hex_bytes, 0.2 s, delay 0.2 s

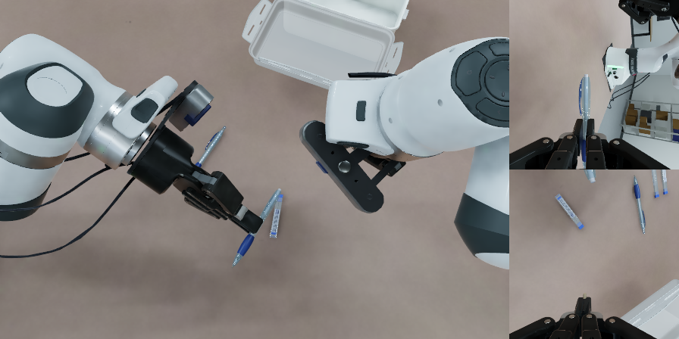R 141 639 352, -15 92 36, -64 -37 68, 2. L 2 637 226, 79 41 -45, 33 -91 -25, 8. Camera 799, 1 90 43, 100 -1 0

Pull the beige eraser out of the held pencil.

7227B182784178C8C3FB5800800800800800800FEF
